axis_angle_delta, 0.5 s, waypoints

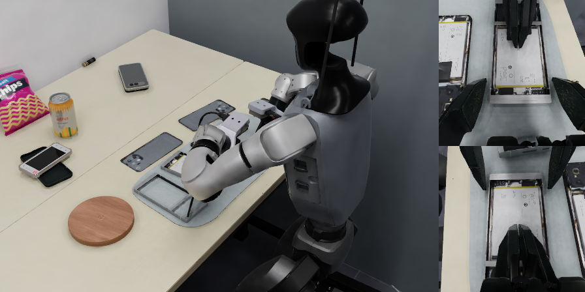R 219 -105 21, 5 67 -74, 100 -9 -2, 2. L 225 -42 26, -6 -71 -70, -100 8 1, 81. Camera -410 882 910, 48 -63 -61, -79 -61 0

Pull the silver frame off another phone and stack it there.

right gripper: 0.1
left position: -0.2 0.0 -1.1; rotation: -0.04 0.98 0.18 0.5; gripper: 8.2
